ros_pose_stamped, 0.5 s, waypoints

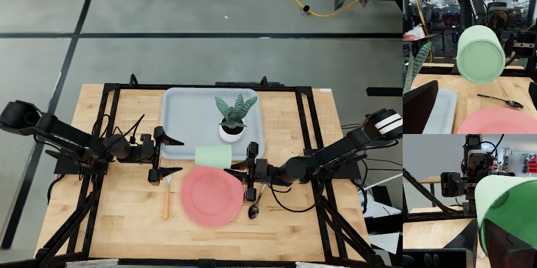R -78 -58 229, 13 99 1, 99 -13 0, 5. L -37 94 226, -1 -100 0, -100 1 2, 79. Camera -266 24 925, 40 0 -91, 2 -100 0
right_pose: {position: {x: -0.0776, y: -0.0576, z: 0.2293}, orientation: {x: -0.528, y: -0.462, z: -0.535, w: 0.470}}
right_gripper: {position: 0.0047}
left_pose: {position: {x: -0.0371, y: 0.0941, z: 0.2258}, orientation: {x: 0.502, y: -0.498, z: 0.491, w: 0.508}}
left_gripper: {position: 0.0794}

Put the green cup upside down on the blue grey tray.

right_pose: {position: {x: -0.0782, y: -0.0574, z: 0.2261}, orientation: {x: -0.530, y: -0.468, z: -0.532, w: 0.465}}
right_gripper: {position: 0.0000}
left_pose: {position: {x: -0.0379, y: 0.0842, z: 0.2256}, orientation: {x: 0.497, y: -0.508, z: 0.491, w: 0.503}}
